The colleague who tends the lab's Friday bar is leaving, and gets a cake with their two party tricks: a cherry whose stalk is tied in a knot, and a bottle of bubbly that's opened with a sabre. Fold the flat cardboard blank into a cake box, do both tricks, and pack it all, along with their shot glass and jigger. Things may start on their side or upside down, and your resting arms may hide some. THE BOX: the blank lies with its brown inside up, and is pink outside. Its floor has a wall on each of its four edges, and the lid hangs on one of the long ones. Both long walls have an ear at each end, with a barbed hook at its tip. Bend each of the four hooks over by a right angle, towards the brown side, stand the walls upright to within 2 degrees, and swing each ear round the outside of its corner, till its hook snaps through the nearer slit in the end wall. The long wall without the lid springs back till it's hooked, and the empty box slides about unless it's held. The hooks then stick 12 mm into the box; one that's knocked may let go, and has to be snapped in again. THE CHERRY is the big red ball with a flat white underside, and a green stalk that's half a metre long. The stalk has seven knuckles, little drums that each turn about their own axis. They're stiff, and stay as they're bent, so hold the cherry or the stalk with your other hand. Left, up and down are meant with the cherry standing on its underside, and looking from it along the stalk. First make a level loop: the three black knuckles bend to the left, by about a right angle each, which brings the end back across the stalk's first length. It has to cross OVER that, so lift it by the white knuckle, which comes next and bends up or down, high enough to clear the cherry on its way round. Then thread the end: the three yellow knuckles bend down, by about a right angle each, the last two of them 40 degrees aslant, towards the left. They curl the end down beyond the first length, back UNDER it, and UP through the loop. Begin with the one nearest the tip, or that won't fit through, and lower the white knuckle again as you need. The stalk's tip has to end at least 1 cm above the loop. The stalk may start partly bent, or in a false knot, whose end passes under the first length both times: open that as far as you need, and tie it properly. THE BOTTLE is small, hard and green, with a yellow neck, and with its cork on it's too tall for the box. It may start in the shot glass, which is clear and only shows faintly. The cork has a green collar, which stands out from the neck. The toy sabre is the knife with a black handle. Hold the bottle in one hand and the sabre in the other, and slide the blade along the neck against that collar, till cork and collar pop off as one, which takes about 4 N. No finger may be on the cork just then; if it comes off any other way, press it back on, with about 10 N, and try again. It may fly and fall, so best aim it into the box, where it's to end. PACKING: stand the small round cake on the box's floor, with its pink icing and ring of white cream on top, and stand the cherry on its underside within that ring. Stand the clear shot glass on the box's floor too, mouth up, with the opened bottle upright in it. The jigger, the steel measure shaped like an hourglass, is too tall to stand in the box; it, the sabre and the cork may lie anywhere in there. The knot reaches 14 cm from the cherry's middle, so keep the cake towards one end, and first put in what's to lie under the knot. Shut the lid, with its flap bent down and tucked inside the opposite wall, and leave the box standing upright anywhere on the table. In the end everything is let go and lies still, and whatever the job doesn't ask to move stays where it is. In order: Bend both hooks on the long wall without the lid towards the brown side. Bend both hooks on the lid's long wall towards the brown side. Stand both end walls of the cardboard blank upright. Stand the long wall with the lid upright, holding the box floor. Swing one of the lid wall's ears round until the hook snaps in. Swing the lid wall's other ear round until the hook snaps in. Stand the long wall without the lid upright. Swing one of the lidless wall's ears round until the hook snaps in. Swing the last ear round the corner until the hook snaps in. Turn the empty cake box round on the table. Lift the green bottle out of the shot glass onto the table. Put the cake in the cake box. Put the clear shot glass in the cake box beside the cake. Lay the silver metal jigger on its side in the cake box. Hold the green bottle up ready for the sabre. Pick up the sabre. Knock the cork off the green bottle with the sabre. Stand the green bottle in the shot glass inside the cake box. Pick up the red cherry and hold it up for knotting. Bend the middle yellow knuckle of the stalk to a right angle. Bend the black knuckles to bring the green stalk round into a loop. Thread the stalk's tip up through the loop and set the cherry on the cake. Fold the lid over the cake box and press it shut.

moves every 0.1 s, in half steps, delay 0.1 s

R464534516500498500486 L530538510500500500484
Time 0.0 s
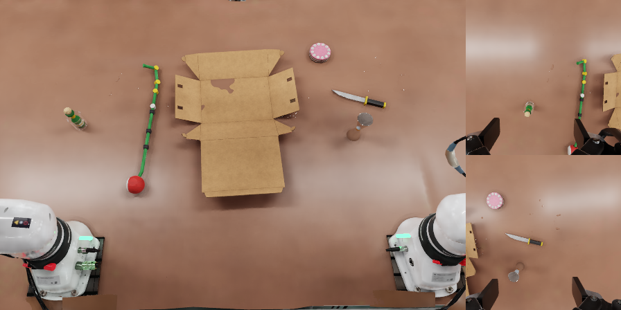C569 R641639408494600500600506494089e640590292 L383643417501600500600499502089e378591300

R428568529500498500486 L562574521500498498484
R390600545500496500472 L594610529500498498468
R366620555500496500485 L616632533500496498483
R360624557500496502472 L624638533500496496467
R362620559500498502486 L624634533500496496482
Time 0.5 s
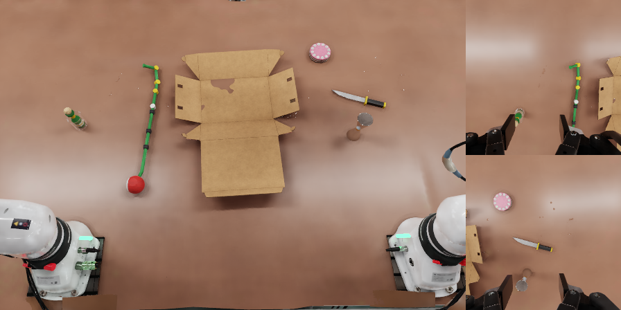C569 R626653414495600500600505497060e639591296 L395658421501600500600499502057e380592303

R366614559500498502472 L620628533500496496467
R367610561500498502485 L618624535500494496482
R367610561502498500473 L618624535500494496467
R367610565502498500486 L618626537500494496482
R369608569502498498472 L614628537500494496478
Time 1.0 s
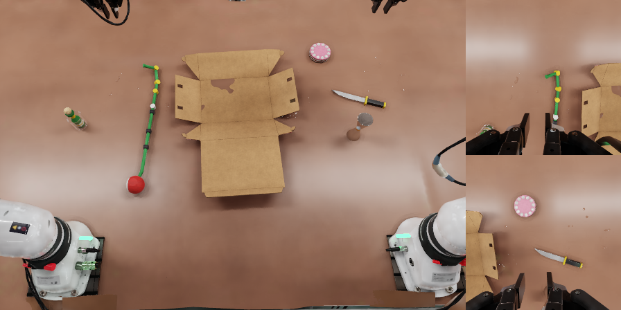C569 R599677423493600499600507500024e634595309 L418683427503600499600497503015e385597314

R369608573502496498484 L612630537500494496493
R371612575502496498484 L606632539502494496494
R373616577 L602634543
R375624575502496498500 L592636543
R379628575 L584638541502496498500
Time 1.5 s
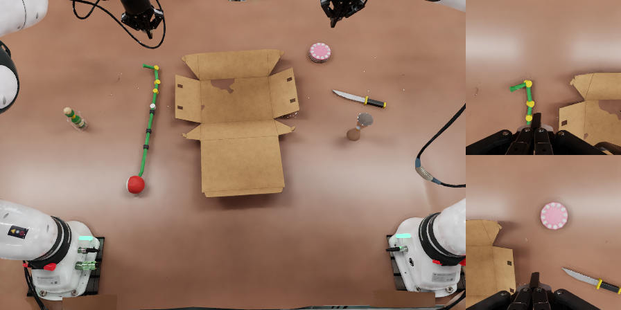C569 R575699432493600498600507503000e626606326 L438709432506600499600494505000e392606326

R387632571502496498500 L562630537
R393634569504496500500 L542622530
R420630559 L522576524
R444624550 L508536520
R472580538 L502502516
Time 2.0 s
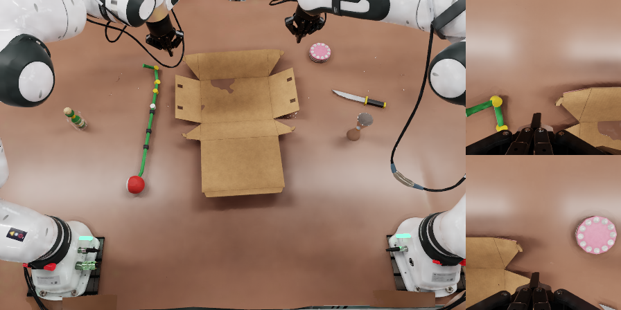C569 R555726440492600498599508507000e616624341 L448734435508600498600492506000e397618336

R490536532 L500486514
R498500526 L500484512
R500484522 L498488508
R500482516 L498492504
R502488510 L498492504
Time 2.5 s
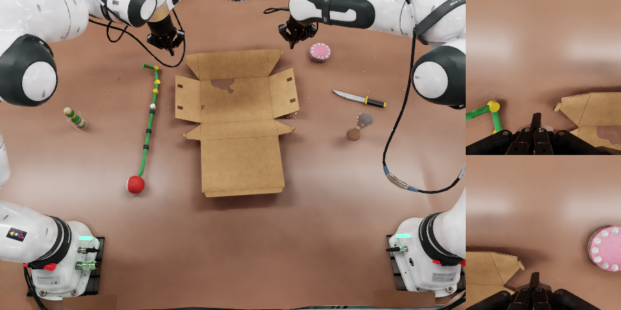C569 R553734443491600498599509506000e614631345 L449734437509600499599491506000e398619337

R502492508 L498492502
R502492506 L498492502
R502492506 L498492502
R502492506 L498492502
R502492506 L498492502
R502492506 L498492502
R502494506 L500494500
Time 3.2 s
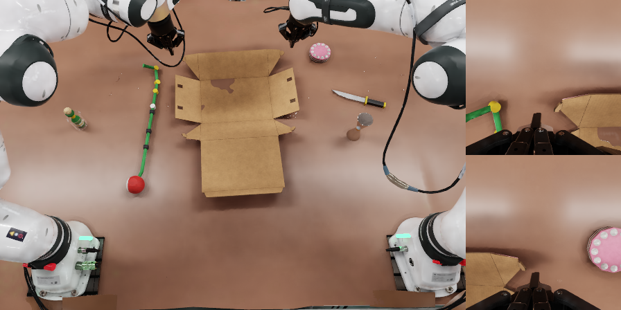C569 R553734444492600499599508506000e614631345 L448734437508600500600492506000e398619337

R502496502 L498496500
L496496498
L496498498
L496498498
L496498498
L496498498
L496498498
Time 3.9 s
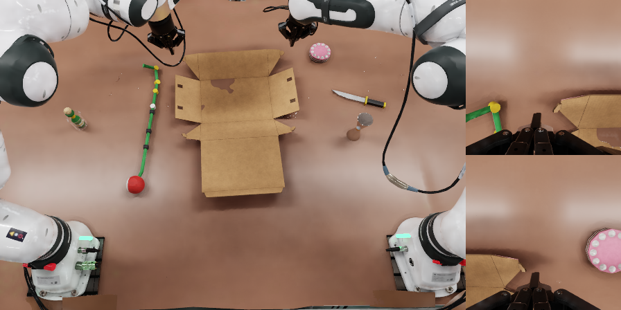C569 R553733444493600500600507506000e614631345 L449733437507600500600493506000e398619337

L496498498
L496498498
L496498498
L498498498
L498496498
hold
R498530502 L500528500
R498560502 L504558502
R496588504 L506588504
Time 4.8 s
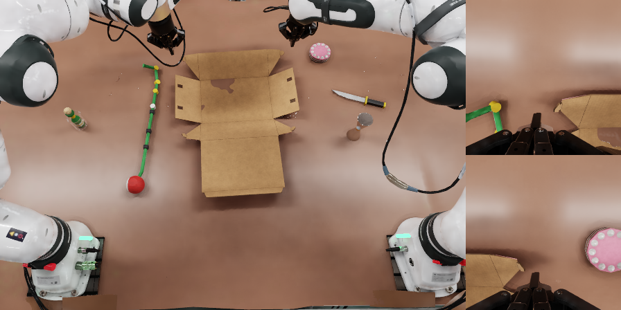C569 R553734444493600499600507506000e614632345 L448734437507600500600493506000e398620338

R494606506 L510610508
R492582510 L510592510
R492550512 L510562512
R480514510 L520524512
R468492506 L532500512
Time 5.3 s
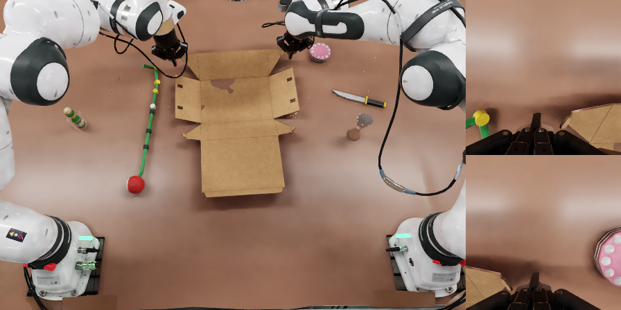C569 R553749443494600498600506506000e612638347 L449747436506600498600494506000e400625341

R462486504 L538490512
R460488500 L540492510
R464490500 L536494508
R468492502 L534498508
R478496504 L522502508
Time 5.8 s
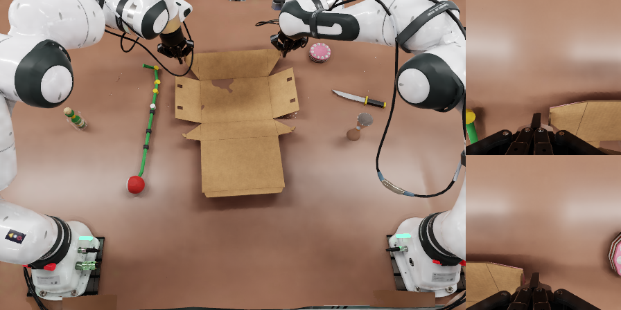C569 R547746443493600500600507506000e610638347 L455745436507600500600493506000e401625341

R486502506 L514508510
R522502506 L478508508
R556500508 L446506506
R558464492 L444470488
R552426470 L452434468
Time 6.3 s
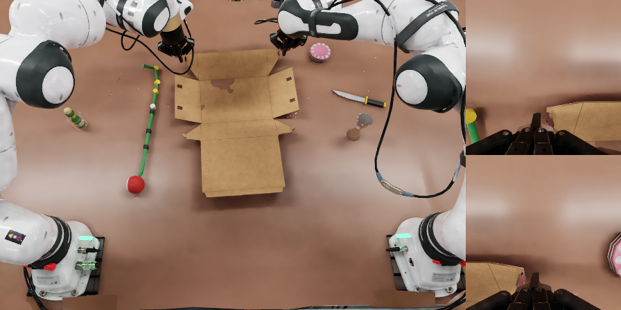C569 R548745444494600500600506505000e610637346 L454744438506600500600494508000e402624340

R535424406 L475432404
R523438344498494504500 L493444346498506498500
R516464296498494504500 L504470298498506498500
R520484270 L510488278
R528492262 L508496272
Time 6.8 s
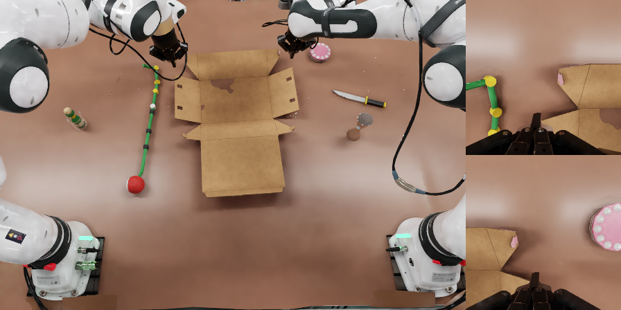C569 R552736426495600500600505507000e615620336 L452735418505600499600495506000e398610328

R534494262 L504496274
R536490268 L502494280
R534488272 L502492284502496494500
R534486276 L502490288502496494500
R534486280502504504500 L502488290502496494500
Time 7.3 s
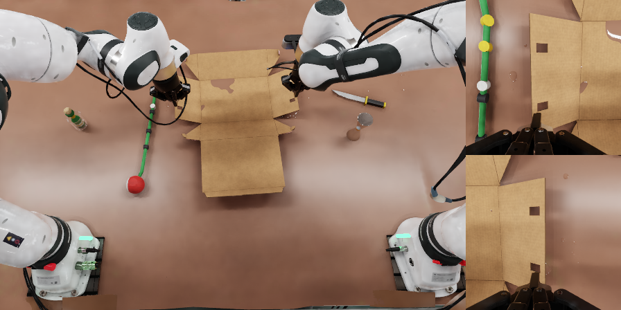C569 R553737391495600498600505508000e619603319 L454736383504600499600496505000e396598311

R531512342504504504500 L499512350502496494500
R531538406504504504500 L495538412504498494500
R526564458504506504500 L492562464504496494500
R520582486502506504500 L494580492502496494500
R512566496 L500566500
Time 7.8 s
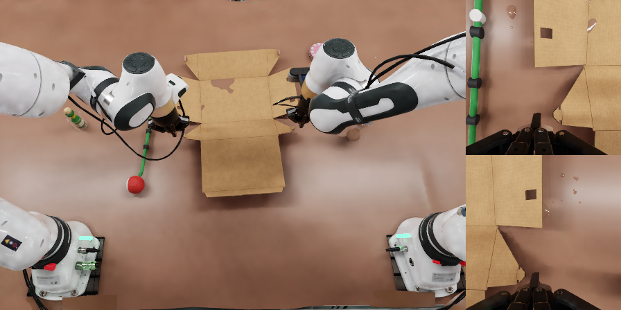C569 R556741368495600499600505508000e621596306 L454740361505600500600495505000e394593299

R506546500 L504548504
R504524500 L506528506
R500508500 L506512508
R488500500 L520502510
R474500498 L532502510
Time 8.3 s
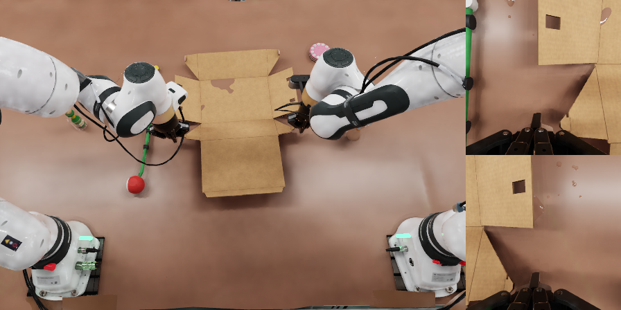C569 R557748367494600498600506506000e619599311 L454747360506600499600494506000e397595304

R468496498 L542498510
R466496498 L546498508
R468496498 L544498506
R472496498 L540498506
R482500498 L530502506
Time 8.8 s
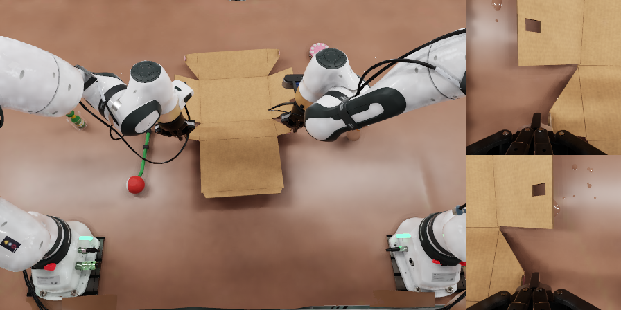C569 R552746367493600499600507506000e618599310 L459745360506600500600494506000e397595304

R488502500 L524504506
R518500502 L494500506
R548496502 L464498504
R556454510500500504500 L456456512500500494500
R558414516500500508500 L452414518500500492500
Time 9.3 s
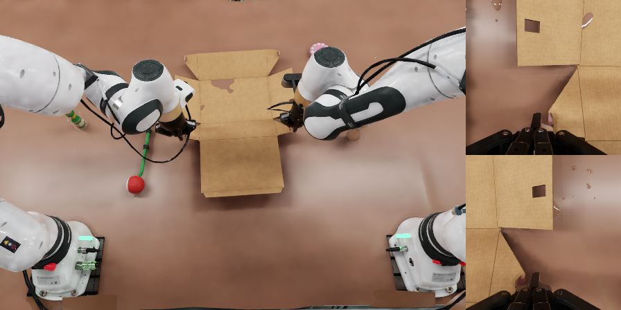C569 R553746368494600499600506506000e619598310 L458745361505600499600495507000e396595303

R546412554500498522514 L458414558502502476514
R531428588500498536512 L465428594504502464512
R521462622500498546522 L469462626506504452523
R513494644498498552510 L469494650506502448510
R501516652496500554520 L479514662508502448520
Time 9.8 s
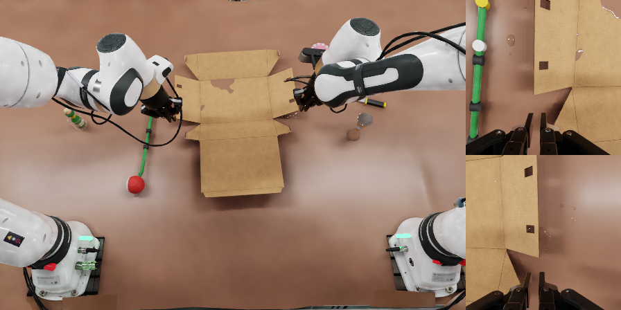C569 R559733385474597499596526506024e625597311 L451733377527596500596473507023e391593302

R489530652496500554510 L491528666506502450510
R469554612496500540510 L519554626504502462510
R455568574498500528500 L541572586502502472500
R456556534498500518500 L546562548502502484500
R462532512500500512500 L538542526502500490500
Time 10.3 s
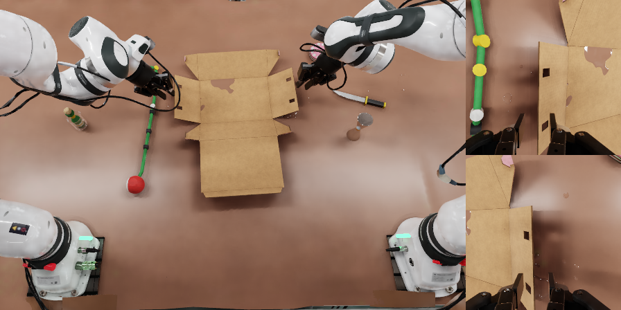C569 R557741404454589495589546505035e629606327 L450740397546589501589454506034e389599316

R478510508502502508500 L522518520504500494500
R492496508504502506500 L510502516506498494500
R498492508506502504500 L502498514506498494500
R500496504504502504500 L502500512506498496500
R500498502504502504500 L500502510506498496500
